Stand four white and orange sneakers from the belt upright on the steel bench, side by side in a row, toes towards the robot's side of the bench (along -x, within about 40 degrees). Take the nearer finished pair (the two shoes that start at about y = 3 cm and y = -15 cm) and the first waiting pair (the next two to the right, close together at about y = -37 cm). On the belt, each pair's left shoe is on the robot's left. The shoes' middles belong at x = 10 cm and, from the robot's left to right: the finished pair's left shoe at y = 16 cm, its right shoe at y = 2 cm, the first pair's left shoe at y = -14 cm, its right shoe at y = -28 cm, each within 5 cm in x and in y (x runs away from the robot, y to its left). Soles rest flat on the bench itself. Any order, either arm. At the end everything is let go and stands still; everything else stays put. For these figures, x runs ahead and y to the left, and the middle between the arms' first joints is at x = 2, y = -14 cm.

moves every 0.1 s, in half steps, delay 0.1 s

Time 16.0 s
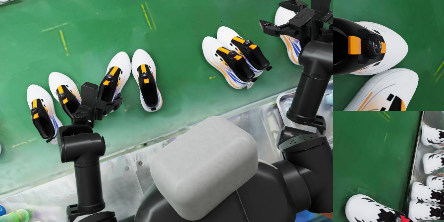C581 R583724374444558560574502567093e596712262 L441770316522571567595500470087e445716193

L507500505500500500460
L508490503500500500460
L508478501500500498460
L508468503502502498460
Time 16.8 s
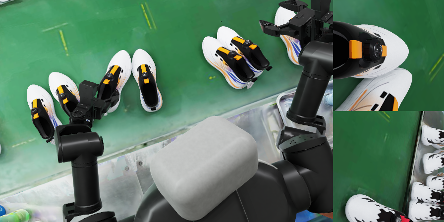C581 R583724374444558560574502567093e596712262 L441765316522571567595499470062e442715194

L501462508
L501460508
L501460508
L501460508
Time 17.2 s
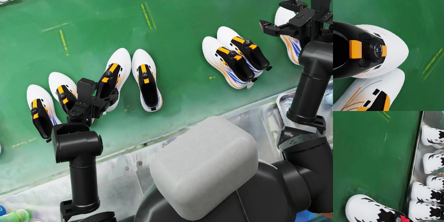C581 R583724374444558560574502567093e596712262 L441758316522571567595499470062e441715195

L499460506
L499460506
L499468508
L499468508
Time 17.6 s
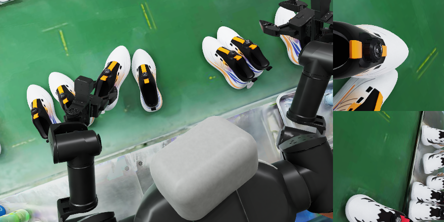C581 R583724374444558560574502567093e596712262 L441752316522571567595500470062e439714196

L499466506
L499462508
L499472506
L499484506
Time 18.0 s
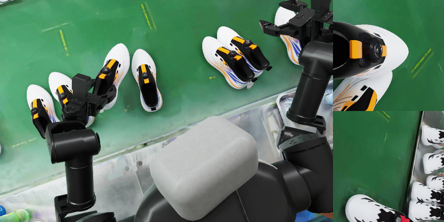C581 R583724374444558560574502567093e596712262 L441747317522571567595500470062e437714198

L499492504
L499492504
L499492504
L499492506
L499494506
L499494504
L499494504
L499494504
L499494504
L499494504
L499494504
L498484498500506500490
L497474491500512500490
L493480495502508502490
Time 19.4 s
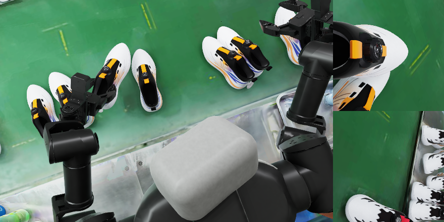C581 R583724374444558560574502567093e596712262 L442745316524571566594499467062e435713198

L493482491502510502490
Re515496495 L498480486500516500490
Re517496495 L491476482500516502490
L492484488502512502490
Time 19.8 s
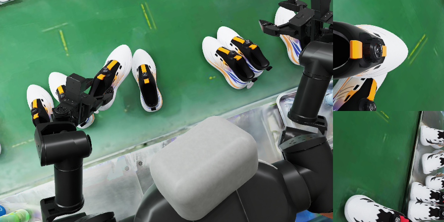C581 R583724374444557560574503567093e597712261 L441741314531570564591499458062e429710197

L494482489502514502490
L499484480500518500490
L494482479500518502490
L493486481500516502490
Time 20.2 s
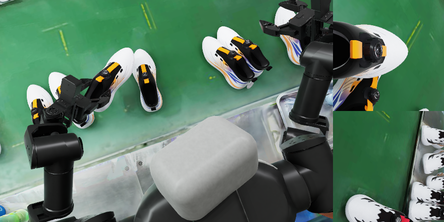C581 R583724374444558560574503567093e599712261 L441736311538570561585500447062e423706195

L493488481500518502490
Re513496496 L494488477498518500490
Re515496495 L494486477498518502490
L494486477500518502490
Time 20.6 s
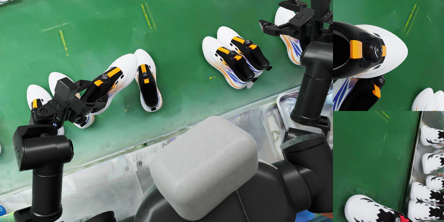C581 R583724374444557560574503567093e599712261 L441733307545570556577500437062e418701192

L496486477500518500490
L494488475500516500490
L494488475500518502490
L496488475498518502490
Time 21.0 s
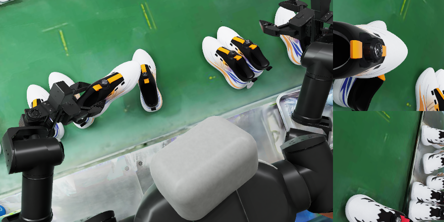C581 R583724374444558560574502567093e600711260 L441729302553570548566501425062e414697190

L496488475498518500490
L496488475500518500490
L494490475500518500490
L496490475500518500490
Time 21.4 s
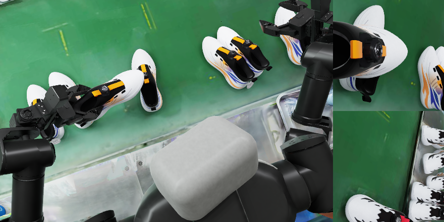C581 R583724374444558560574502567093e601711260 L441726296559570540555501416062e410693188

Re513496496 L496490475500516502490
Re513496496 L497490473500518500490
L499490471500520500490
L496492475498516500490
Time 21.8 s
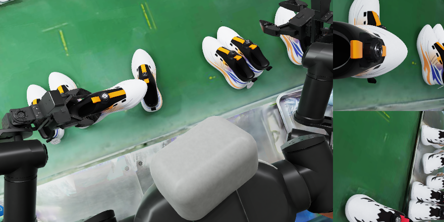C581 R583724374444558560574502567093e602711260 L442723292564570532544502410062e408690187

L498492475498518500490
L496492475500520500490
L499492473500520500490
L498496477500516500490
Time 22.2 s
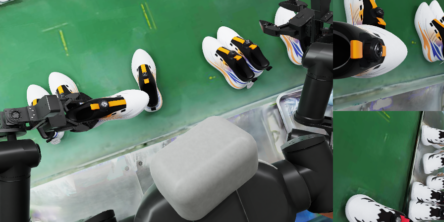C581 R583724374444558560574502567093e602711260 L442721285568570521528502404062e406686187

L498496477500516500490e478466496
L499494473500518500490e474458496
L495500469498520502490
L501502472496518499490
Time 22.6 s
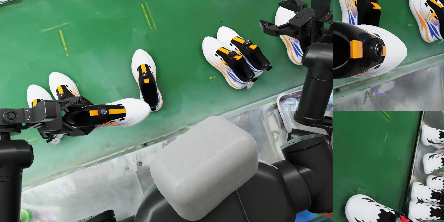C581 R583724374444558560574502567093e602711260 L442719280570570512515503401062e403681186

L500500476498518500490e484468501
L501500474500520500490e480460501
L495504471500520502490
L498504475498516500490
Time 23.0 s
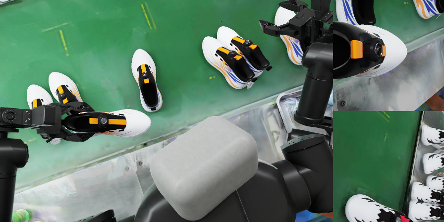C581 R583724374444558560574502567093e602711260 L442719274571570502500503400062e400676187

L500502476498516500490e487472506
L501502474500520500490e483464507
Re511496498 L495506471498520502490
Re511496498 L499506473498516500490
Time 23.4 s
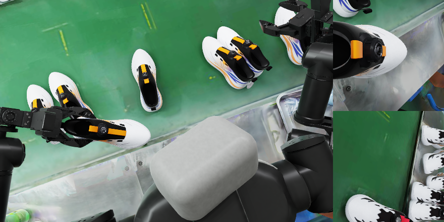C581 R583724374444558560574502567093e602711260 L442718270571570493487503401062e398672188

L502506476500516498490e493482507
L501508474498520498490e490480510
L497512471498520502490
L500510476498516500490
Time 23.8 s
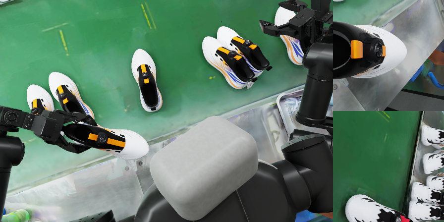C581 R583724374444558560574503567093e603710260 L442720263569570482471503404062e396669190

L500510476498516500490
L500512476500518498490e494490511
L502512474500520498490e494486513
L497512473498518502490
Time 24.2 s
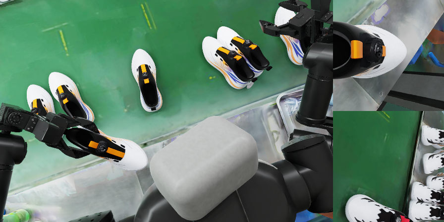C581 R583724374444558560574502567093e603710260 L442721258566570473458504409062e396669191

L500514476498518500490
L502514476500518498490
L502516474500518498490e496492511
L501516474498518500490e492482513
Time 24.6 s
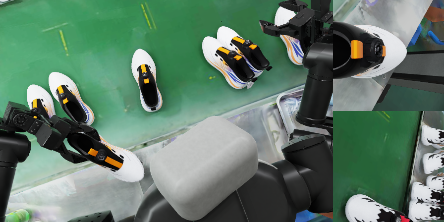C581 R583724374444558560574502567093e603710259 L442724252561570464446504416062e396670193

R501504494 L499516473498518502490
R504508487 L501516474498518500490
R507510485498502498500 L499518473498518500490
R507510485 L499518473498518500490
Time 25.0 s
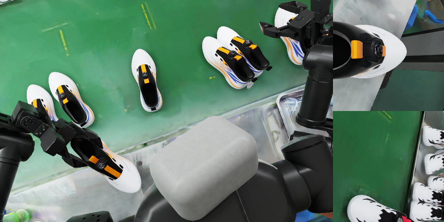C581 R583725373445558560574502567093e603711258 L442727247556570456435504424062e395668196

R502506490 L499512484498510500490
R505510485 L499514484498510500490
R508512479498500498500 L498518479498516500490
R510516475 L498522475498518502490
